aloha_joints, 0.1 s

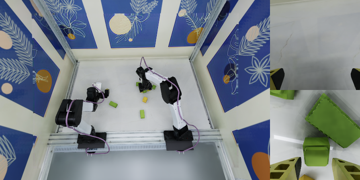R joints 31 129 102 -64 0 18, 370 -92 24, -2 -1 -100, 21 -98 1, 41. L joints -4 90 21 40 3 4, 378 273 65, 87 -10 -49, -14 -99 -4, 93. Camera -167 -5 965, 51 0 -86, -2 -100 -1
[-0.064, 1.577, 0.370, 0.699, 0.053, 0.072, 1.00, 0.535, 2.260, 1.779, -1.111, 0.002, 0.310, 0.44]

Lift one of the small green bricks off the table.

[-0.064, 1.577, 0.370, 0.699, 0.053, 0.072, 1.00, 0.533, 2.261, 1.750, -1.069, 0.004, 0.292, 0.43]
